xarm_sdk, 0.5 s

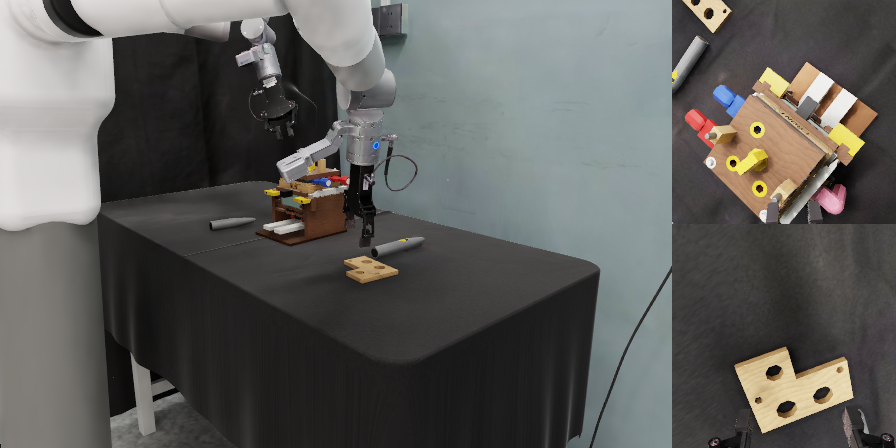R 429 -254 91, 11 21 -97, 31 92 23, 63. L 529 117 229, -4 -46 -89, -65 69 -32, 20. Camera -209 -975 360, 61 75 -26, 77 -63 -1
right.set_servo_cartesian([428.8, -253.8, 90.9, 166.5, 1.9, 161.2])
right.set_gripper_position(770)
left.set_servo_cartesian([529.1, 117.2, 229.0, -160.0, -19.1, -143.4])
left.set_gripper_position(244)

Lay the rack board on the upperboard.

right.set_servo_cartesian([424.4, -259.6, 68.0, 179.6, 12.4, 174.8])
right.set_gripper_position(773)
left.set_servo_cartesian([524.0, 170.5, 219.0, -164.0, -43.1, -111.9])
left.set_gripper_position(248)
